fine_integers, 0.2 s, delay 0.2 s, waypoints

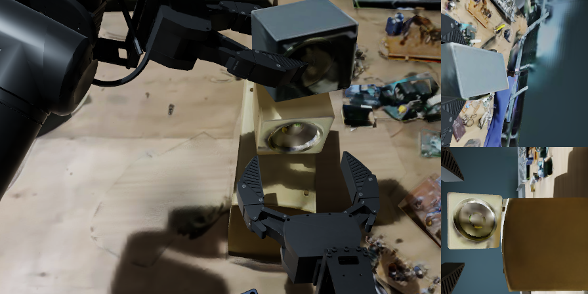R 533 -151 220, 99 0 -16, 0 100 1, 108. L 601 -141 334, 8 -91 -40, -99 -12 8, 60. Camera 154 -25 787, 57 -4 -82, -7 -100 0
53269,-15133,21961,90,17306,53,10770,60084,-14112,33363,16284,-13689,9843,6024

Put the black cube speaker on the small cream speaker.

53287,-15078,22002,76,17400,35,10778,60149,-14953,32347,16498,-13845,9604,1970
